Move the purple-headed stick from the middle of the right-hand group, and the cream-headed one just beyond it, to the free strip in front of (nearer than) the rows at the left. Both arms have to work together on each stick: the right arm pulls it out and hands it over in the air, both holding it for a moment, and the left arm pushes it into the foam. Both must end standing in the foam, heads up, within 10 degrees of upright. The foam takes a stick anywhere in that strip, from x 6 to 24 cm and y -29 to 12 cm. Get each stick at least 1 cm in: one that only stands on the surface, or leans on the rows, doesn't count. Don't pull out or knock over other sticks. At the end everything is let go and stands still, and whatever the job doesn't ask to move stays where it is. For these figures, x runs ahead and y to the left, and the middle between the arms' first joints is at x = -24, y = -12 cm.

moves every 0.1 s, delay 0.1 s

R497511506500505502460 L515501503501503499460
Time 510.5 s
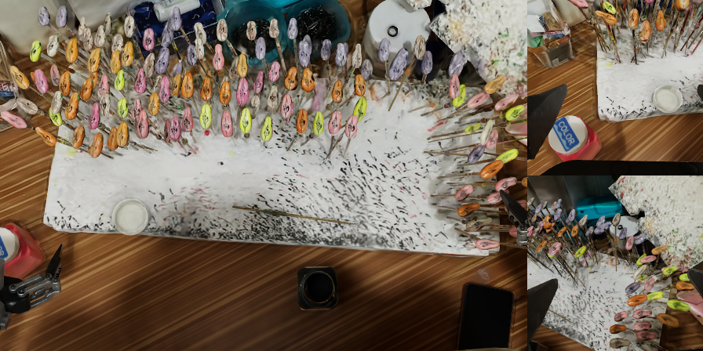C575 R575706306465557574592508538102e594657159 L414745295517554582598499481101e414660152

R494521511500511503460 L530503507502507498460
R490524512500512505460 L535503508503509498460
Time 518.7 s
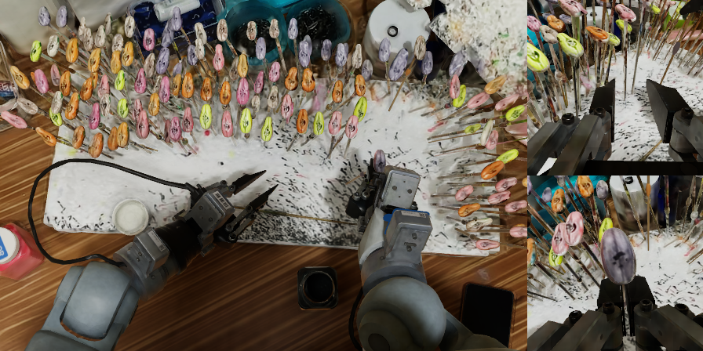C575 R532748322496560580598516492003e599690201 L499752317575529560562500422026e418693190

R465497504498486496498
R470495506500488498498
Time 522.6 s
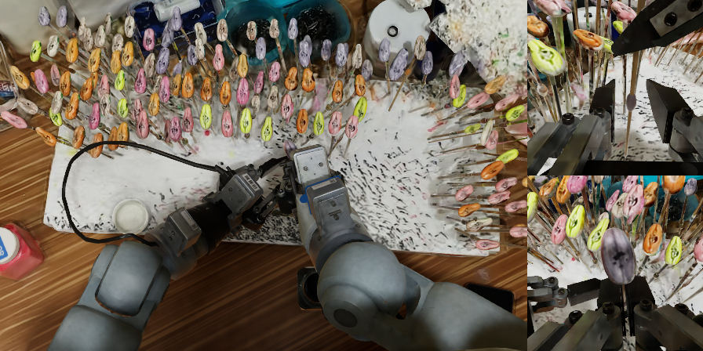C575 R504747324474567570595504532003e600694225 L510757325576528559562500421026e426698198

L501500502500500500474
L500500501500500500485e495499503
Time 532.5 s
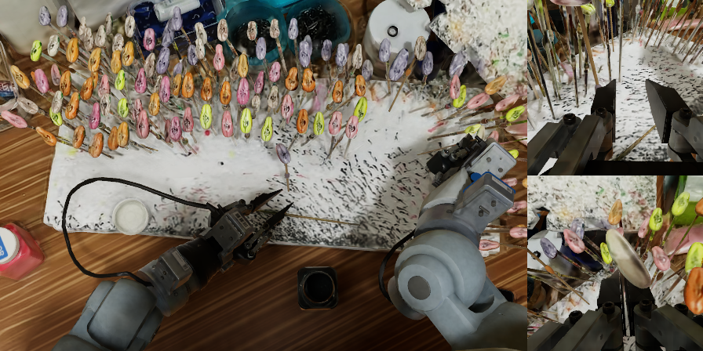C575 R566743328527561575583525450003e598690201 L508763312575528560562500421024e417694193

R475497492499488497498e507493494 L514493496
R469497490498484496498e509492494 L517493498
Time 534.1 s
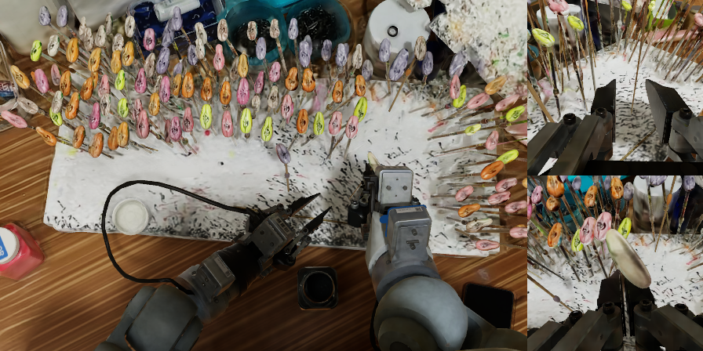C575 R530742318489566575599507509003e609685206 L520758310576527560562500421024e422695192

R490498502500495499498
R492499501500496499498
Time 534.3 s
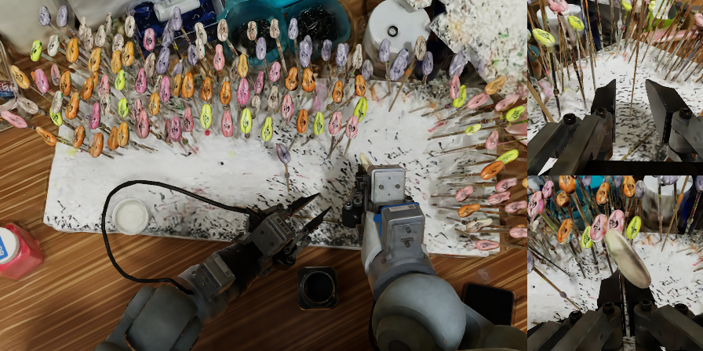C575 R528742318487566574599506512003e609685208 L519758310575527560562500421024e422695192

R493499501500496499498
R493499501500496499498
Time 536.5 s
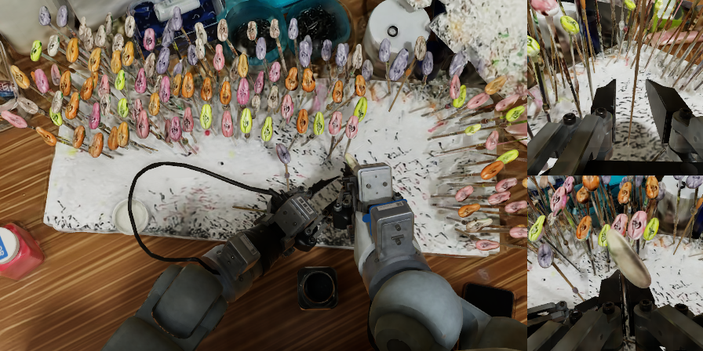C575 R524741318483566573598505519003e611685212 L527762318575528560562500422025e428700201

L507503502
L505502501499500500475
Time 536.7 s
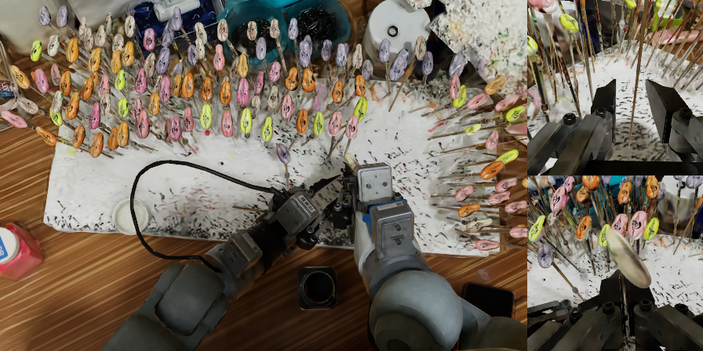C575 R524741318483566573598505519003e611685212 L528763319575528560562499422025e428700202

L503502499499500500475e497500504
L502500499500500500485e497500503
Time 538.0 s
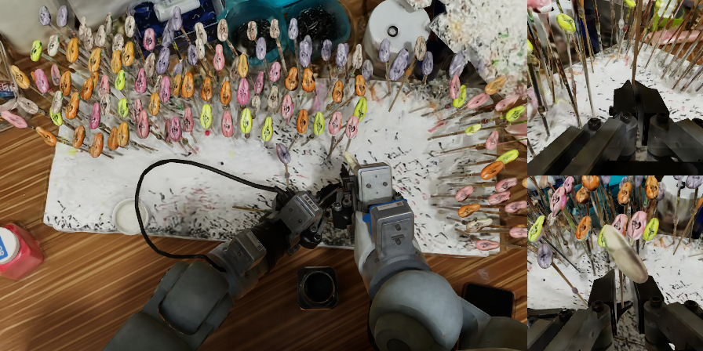C575 R524741318483566573598505519014e611685212 L529763319575528560562499422003e428700203

hold
hold
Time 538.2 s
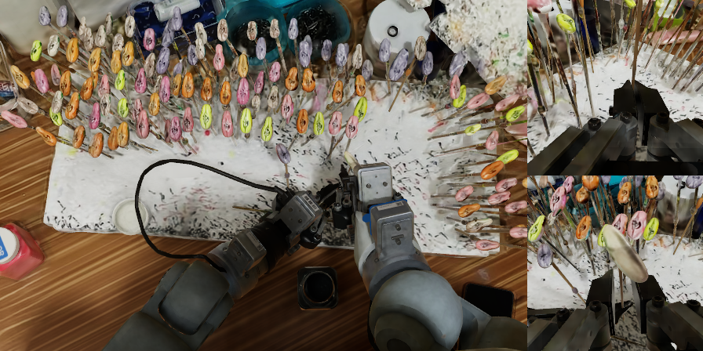C575 R524741318483566573598505519014e611684212 L529763319575528560562499422003e428700203

hold
R501490489
R503480478
R502478475
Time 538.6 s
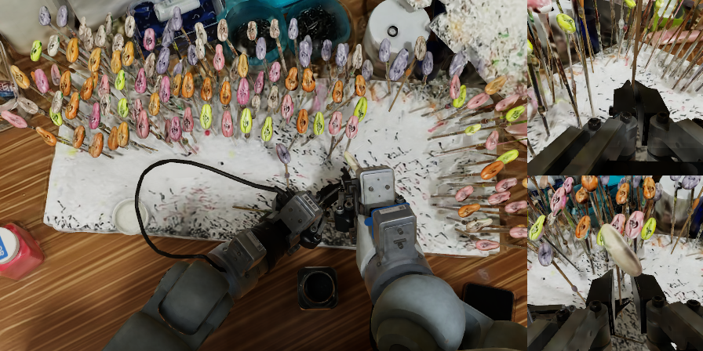C575 R525738314483566573598504519014e613683210 L529763319575528560562499422003e428700203

R510483484
R520488491 Le494499505
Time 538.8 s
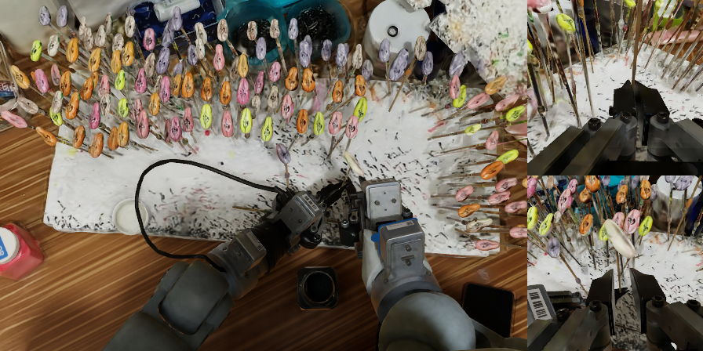C575 R527734310483567573598505519014e616679208 L529763319575528560562499422003e427700203

R528490497e529470502 L500509499e496500508
R530490499e529467503 L500518500
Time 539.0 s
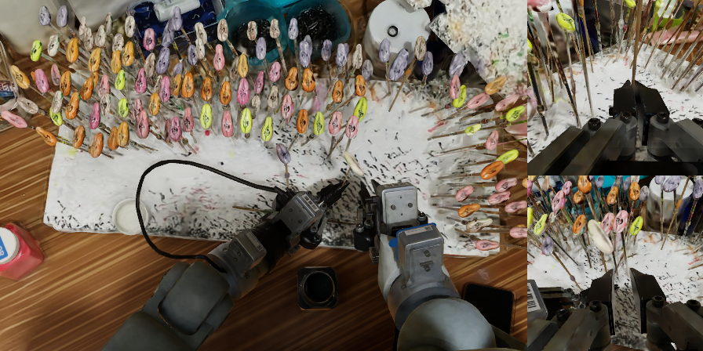C575 R532733309483567572598505519014e622673209 L529764319575528559562499422003e427700204

R532489502501499499500 L500521500
R531490502 L500517500
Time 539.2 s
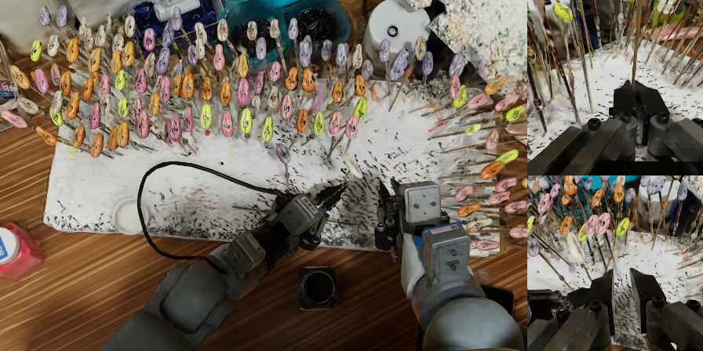C575 R539731310482566573598505519014e628666210 L529768318575528559562499422003e428701205

R521494501 L500510500
R516495501 L500507500
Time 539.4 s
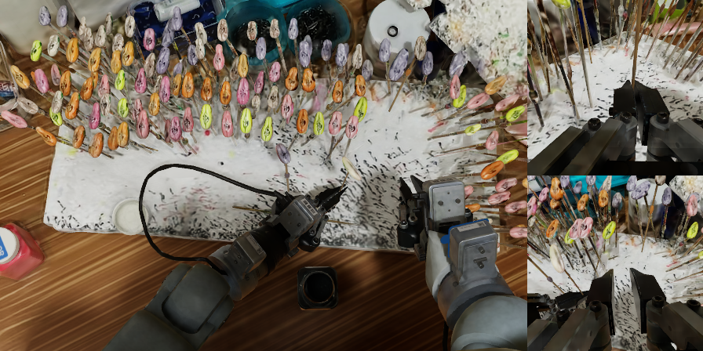C575 R544729311483566573598504520014e632660211 L529771318575529559562499422003e428701206

R516496500 L501505500e496500508
R516495501 L501504500e495500509
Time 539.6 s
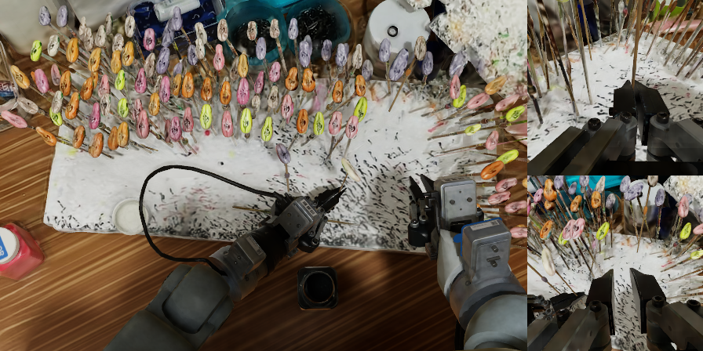C575 R547729311482566573598504520014e635655212 L529771318575528560562499422003e428701207

R512497500 L500504500
R510497500 L499504500
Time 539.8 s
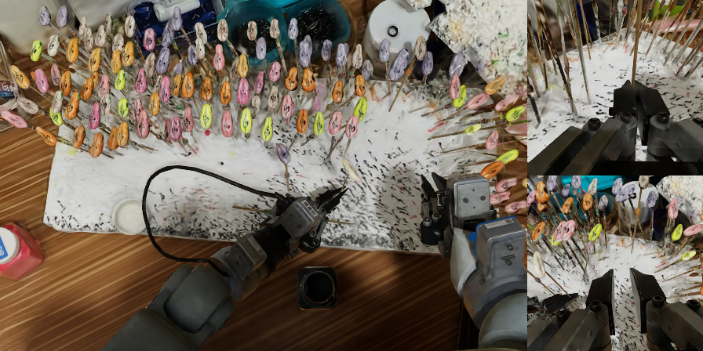C575 R550728311483566573598504520014e637651213 L529772318575528559562499422003e428701208

R508498500 L499503501
R505498500e502493498
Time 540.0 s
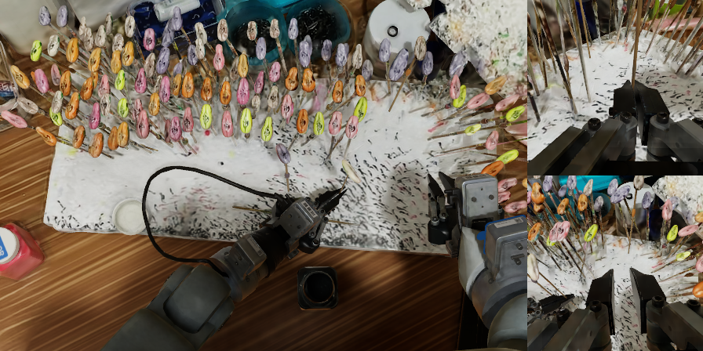C575 R552728311483566573598504520014e638648213 L529773318575529559562499422003e428701208

R502499500 L500503501
L500506501
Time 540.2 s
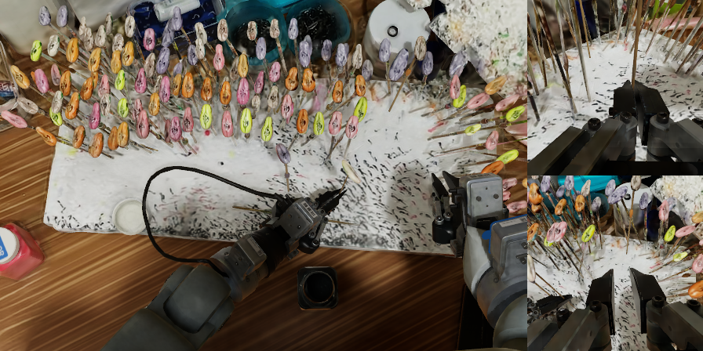C575 R553728311483566573598504520014e638647213 L529773318575529559562499422003e428701208

L500506501e497500508
L500505501e495499509
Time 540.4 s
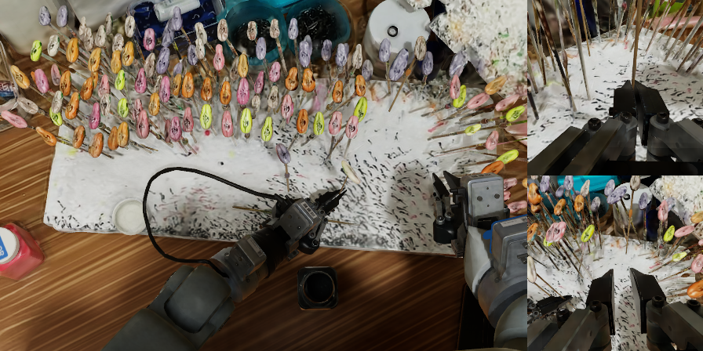C575 R553728311483566573598504520014e638647213 L529774318575528559562499422003e428701209

L499504501
L498503501
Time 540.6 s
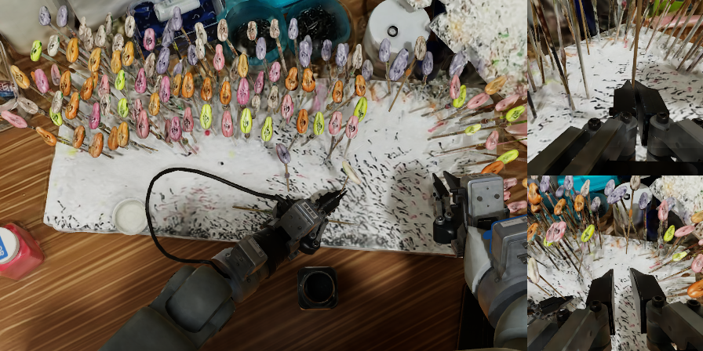C575 R553728311483566573598504520014e638647213 L529775318575528559562499421003e427701210

L498501501
hold
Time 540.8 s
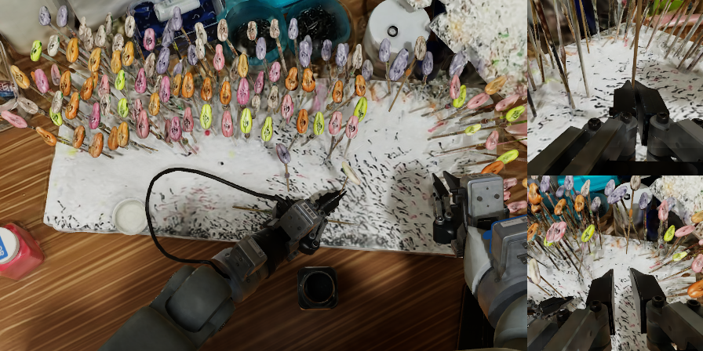C575 R552728311482566573598504520014e638648213 L529775318575528559562499422003e427701211

hold
L499500501500500500523
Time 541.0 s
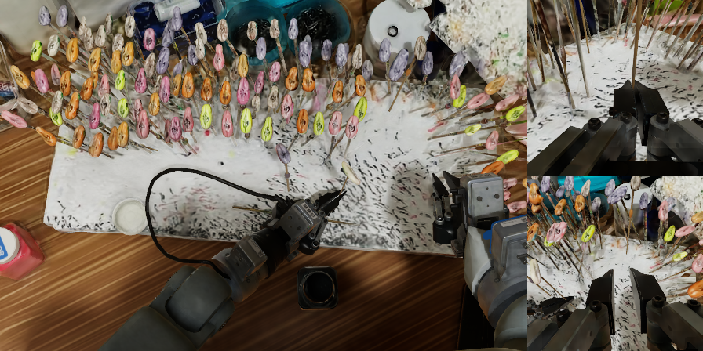C575 R552728311482566573598504520014e638648213 L529775318575528559562499422003e427701211

L499500501500500500523
L500500501500500500518
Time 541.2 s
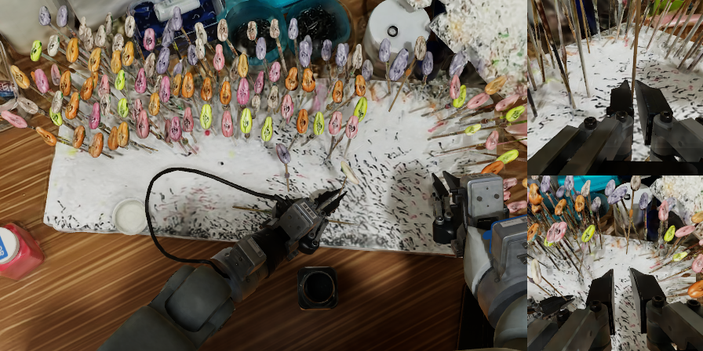C575 R552728311482566573598504520014e638648213 L529775319575528559562499422019e427701211

L500501500500500500506
hold
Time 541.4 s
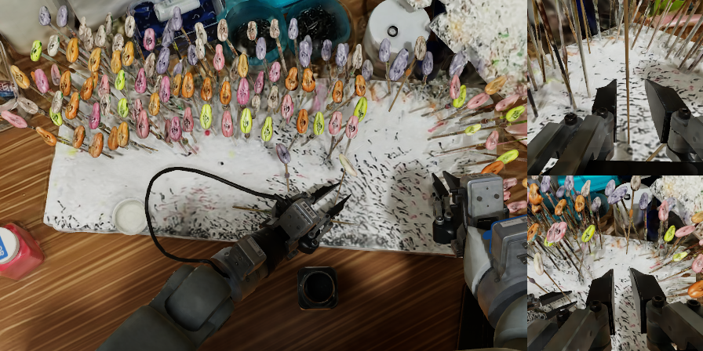C575 R552728311482566573598504520014e638648213 L529775318575528559562499422024e427701211

hold
hold
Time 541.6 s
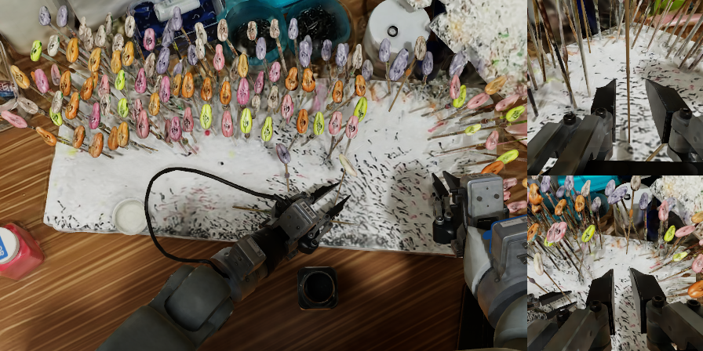C575 R552728311482566573598504520014e638648213 L529775318575528559562499422024e426701211

hold
L493496494
L486493488
L480492483
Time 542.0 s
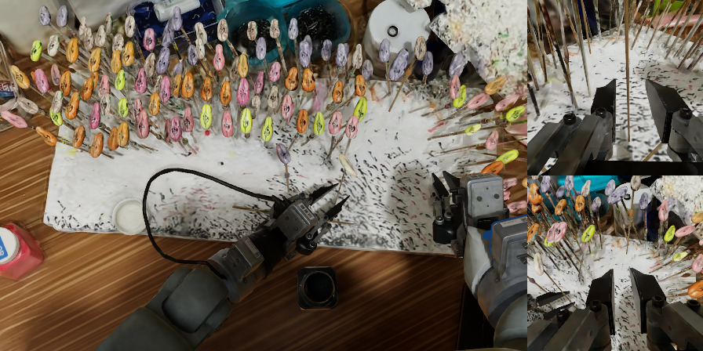C575 R552728311482566573598504520014e638648213 L526774316575528559562499421024e424700209

L480491484
L485492489
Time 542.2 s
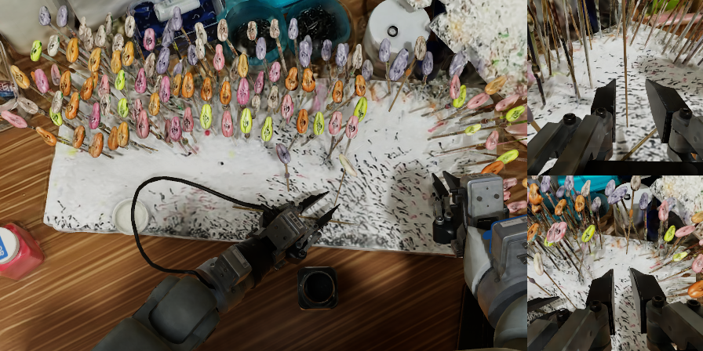C575 R552728311482566573598504520014e638648213 L522773313575529559562499422024e420698206

L489492491
L490493492
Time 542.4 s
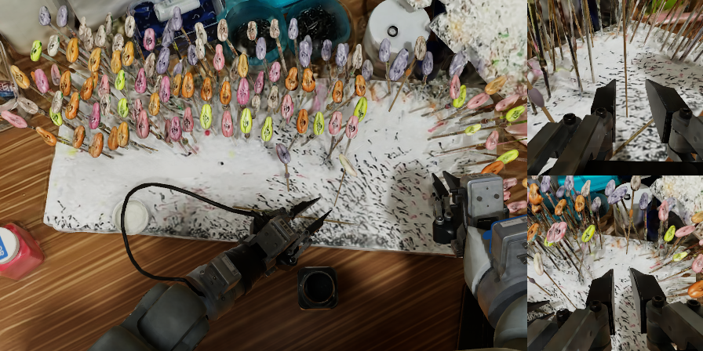C575 R552728311482566573598504520014e638648213 L520771311575529559562499421024e418697204

L490495492
L492496494
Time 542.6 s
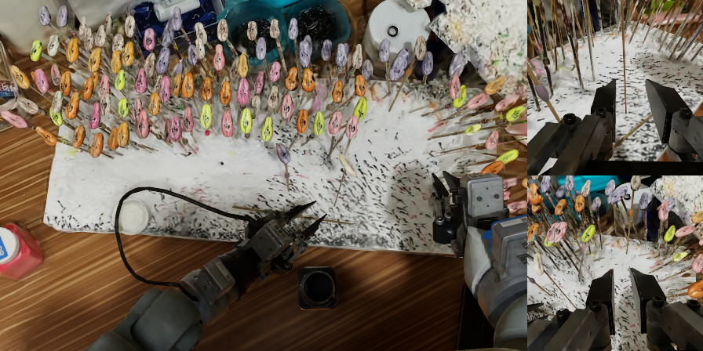C575 R552728311482566573598504520014e638648213 L518771309575529559562499421024e416696202

L494496495
L494496496
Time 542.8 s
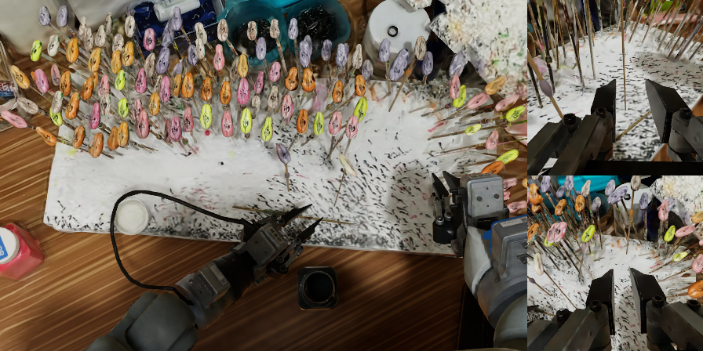C575 R552728311482566573598504520014e638648213 L517770308575529559562499421024e415695201

L494496496
L494497496
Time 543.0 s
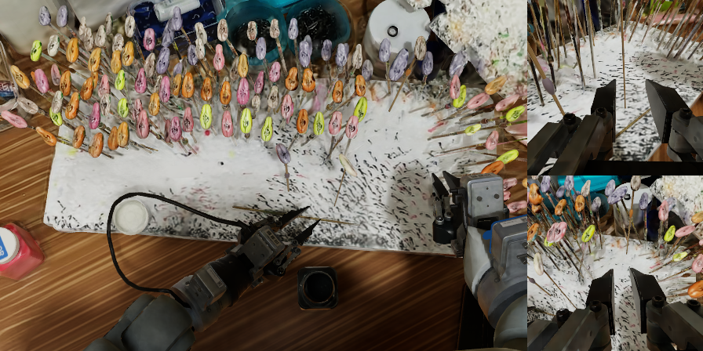C575 R552728311482566573598504520014e638648213 L516769307575529559562499421024e414694200

L495497497
L497498498
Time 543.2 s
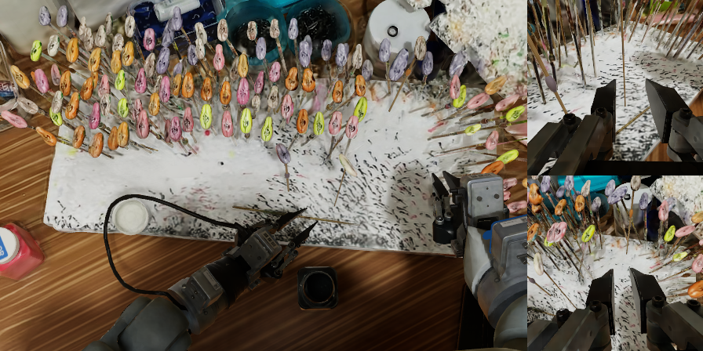C575 R552728311482566573598504520014e638648213 L515769306575529559562499421024e413694200

hold
hold
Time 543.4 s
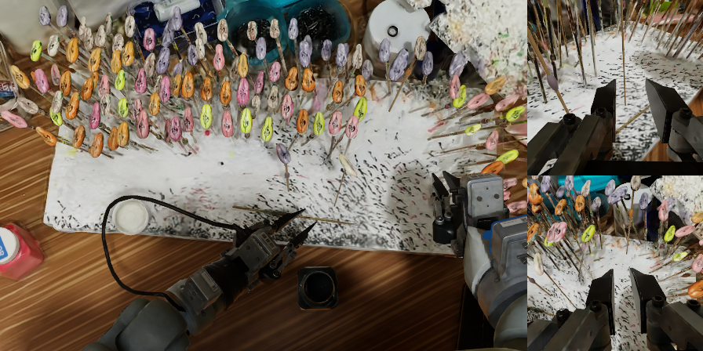C575 R552728311482566573598504520014e638648213 L515769306575529559562499422024e413693200

hold
hold
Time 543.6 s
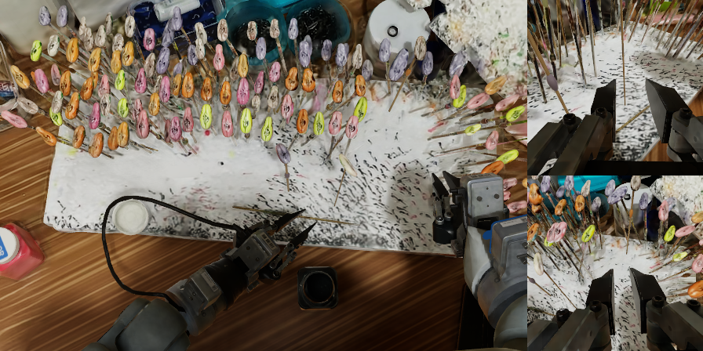C575 R552728311482566573598504520014e638648213 L515769306575528559562499422024e413693200

hold
hold
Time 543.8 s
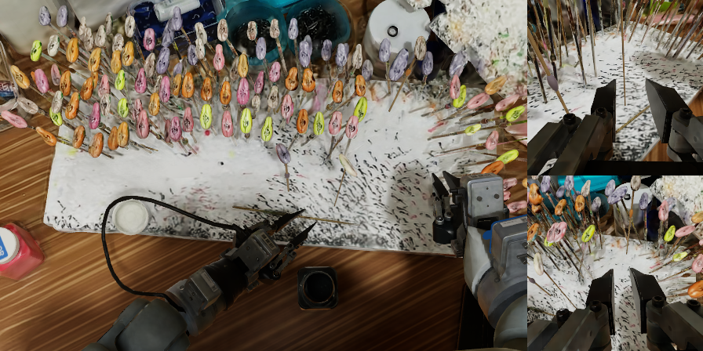C575 R552728311482566573598504520014e638648213 L515769306575528559562499422024e413693199

hold
hold
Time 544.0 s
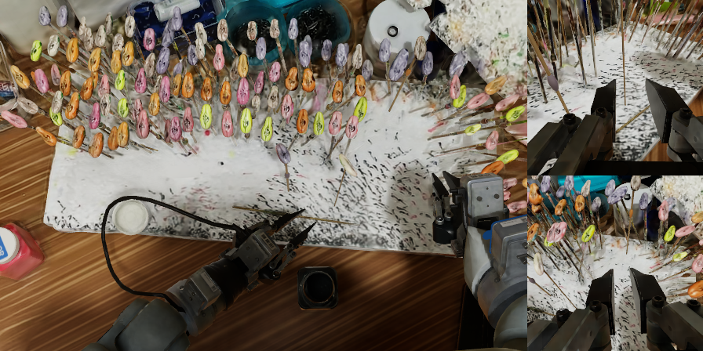C575 R552728311482566573598504520014e638648213 L515769306575528559562499422024e413693199

hold
hold
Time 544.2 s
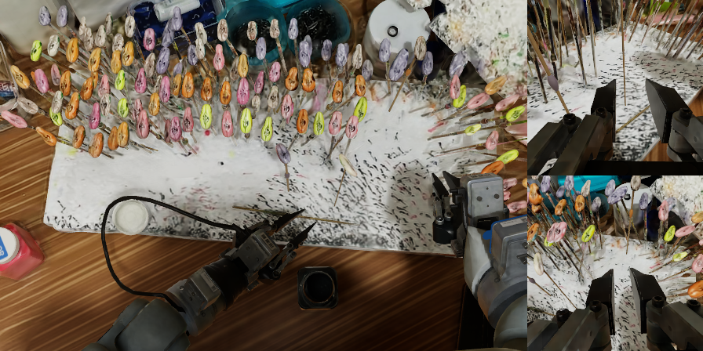C575 R552728311482566573598504520014e638648213 L515769306575528559562499422024e413693199

hold
hold
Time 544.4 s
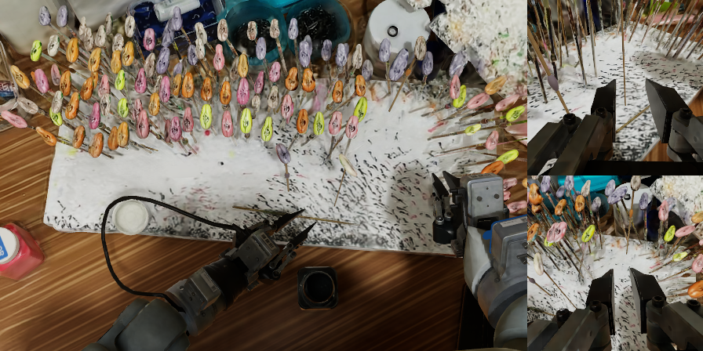C575 R552728311482566573598504520014e638648213 L515769306575528559562499422024e413693199

hold
hold
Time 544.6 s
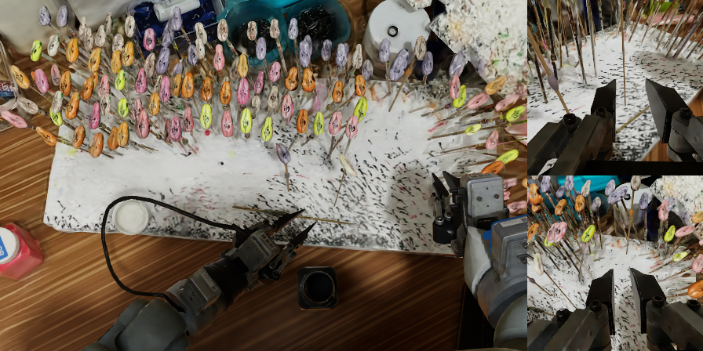C575 R552728311482566573598504520014e638648213 L515769306575528559562499422024e413693199

done
